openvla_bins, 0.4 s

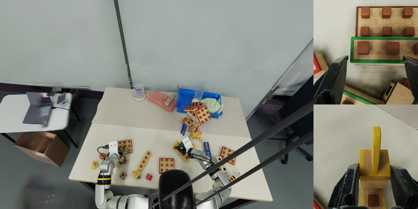R 143 270 1033, -55 -12 82, 77 -45 45, 31. L -257 298 991, -16 -3 99, 98 -10 16, 56. Camera 1016, 3 -66 -75

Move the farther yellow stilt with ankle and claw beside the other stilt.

128 128 128 128 128 128 0 138 133 97 139 157 153 173
